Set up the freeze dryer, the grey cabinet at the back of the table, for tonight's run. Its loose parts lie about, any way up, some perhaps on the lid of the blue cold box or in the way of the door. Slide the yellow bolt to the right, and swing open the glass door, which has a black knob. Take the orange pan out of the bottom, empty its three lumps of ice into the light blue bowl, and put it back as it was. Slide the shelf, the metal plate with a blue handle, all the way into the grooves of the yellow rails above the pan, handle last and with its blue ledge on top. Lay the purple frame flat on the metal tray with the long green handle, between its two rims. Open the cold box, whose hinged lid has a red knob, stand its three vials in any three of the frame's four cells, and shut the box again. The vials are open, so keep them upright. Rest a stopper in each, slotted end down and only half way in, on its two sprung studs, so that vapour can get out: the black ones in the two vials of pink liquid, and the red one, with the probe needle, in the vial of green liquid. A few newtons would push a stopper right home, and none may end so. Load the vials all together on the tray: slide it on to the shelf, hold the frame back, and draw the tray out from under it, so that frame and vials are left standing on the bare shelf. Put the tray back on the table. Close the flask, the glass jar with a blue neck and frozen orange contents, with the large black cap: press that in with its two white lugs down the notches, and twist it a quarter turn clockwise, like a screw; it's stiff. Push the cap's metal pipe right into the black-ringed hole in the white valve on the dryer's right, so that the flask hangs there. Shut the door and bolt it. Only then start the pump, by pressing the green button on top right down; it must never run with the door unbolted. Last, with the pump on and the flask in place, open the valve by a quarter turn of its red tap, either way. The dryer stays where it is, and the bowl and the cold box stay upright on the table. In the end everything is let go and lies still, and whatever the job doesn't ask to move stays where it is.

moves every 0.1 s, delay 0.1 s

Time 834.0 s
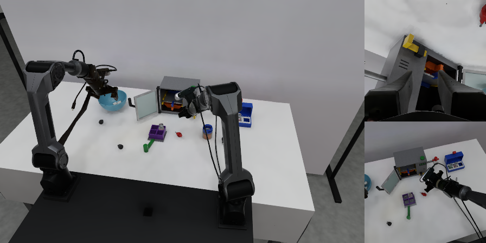C541 R514695496487568572410523462032 L413684510512590542403502525086

R536489508510501503500
R543489508511501503500
R534490507508501503500
R533494506507501504500
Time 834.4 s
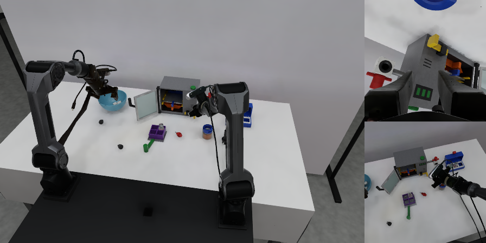C541 R526693498487561578409524465032 L413684510512590542403502525086

R536498505507501505500
R542501504507501506500
R534503503505501505500
R533505502504500506500
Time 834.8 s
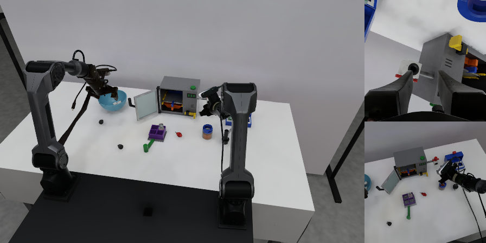C541 R537693500485554583408523468032 L413684510512590542403502525086

R535507502503498508500
R540509502504498510500
R532506502503498508500
R532504504504497509500
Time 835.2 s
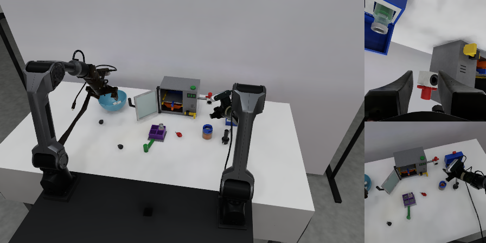C541 R549697500479551584407516467032 L413684510512590542403502525086

R535503505504496510500
R540505505505495512500
R532504502503496509500
R529504501503495508500
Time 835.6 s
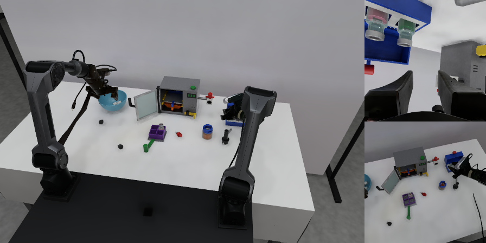C541 R560700501470545584407507464032 L413684510512590542403502525086

R528503502503495507500
R525503503503494507500
R525503501503495506500
R520501501502496505500
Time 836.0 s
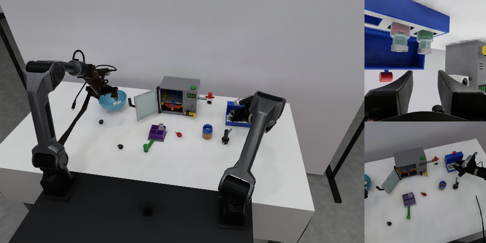C541 R567702502462540584409502458032 L413684510512590542403502525086

R516501500502496503500
R513500500501497503500
R512500500501497502500
R512500501501498502500
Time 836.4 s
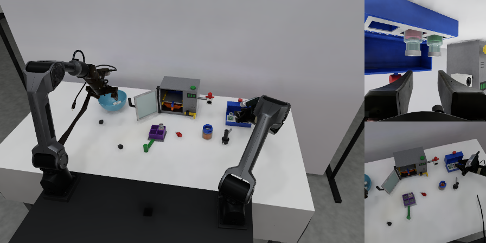C541 R571703502457537582411500454032 L413684510512590542403502525086

R512500501501498502500
R513500500501498502500
R511500500
R508499500
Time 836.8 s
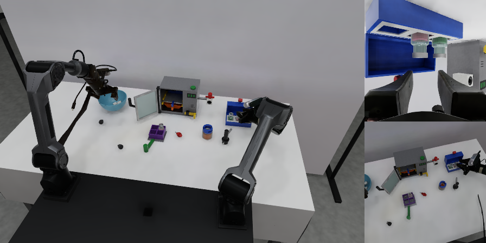C541 R573703502455536582412499452032 L413684510512590542403502525086

R506499500
R504498500
R504498500
R504498500
R504498500
R504499500
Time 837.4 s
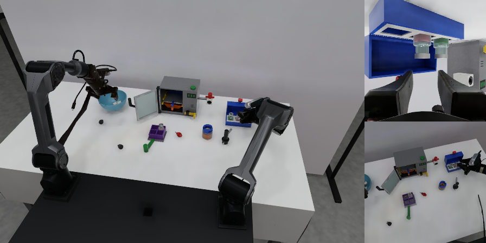C541 R574703502454536581412498452032 L413684510512590542403502525086

R503499500
hold
hold
hold
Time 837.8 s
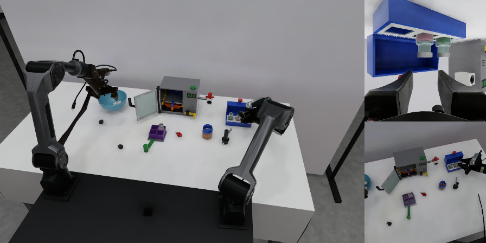C541 R575703502455535582412498452032 L413684510512590542403502525086

hold
R497507505
R494512508
R493514510
R492513510500500500500
R493510510
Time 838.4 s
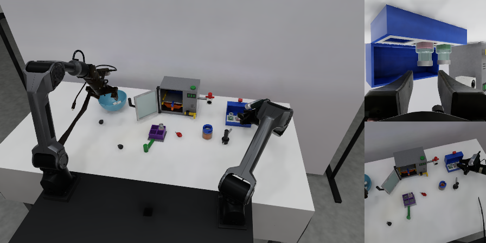C541 R574707504454535581413497452032 L413684510512590542403502525086

R495508509
R497508508
R498506506
R498507506
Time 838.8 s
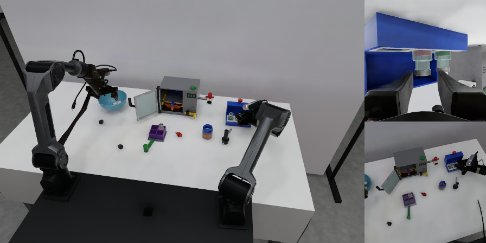C541 R572709506453535581413497451032 L413684510512590542403502525086

R498508506
R498507506
R499505505
R500503504
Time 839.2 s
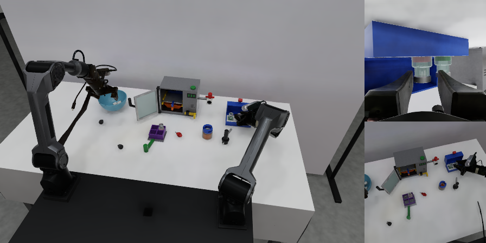C541 R571711507453535581413497451032 L413684510512590542403502525086

R500502503
R500502503
R500502503
R500502502
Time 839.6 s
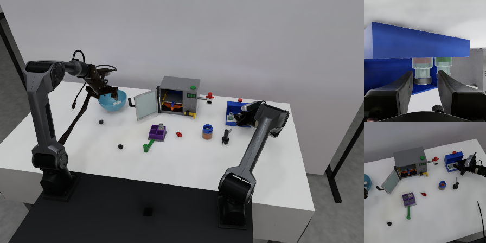C541 R571711507454535581413498451032 L413684510512590542403502525086

R500501501500500499494
R500500501500500499494
R500500500500500500488
R500500500500500500488
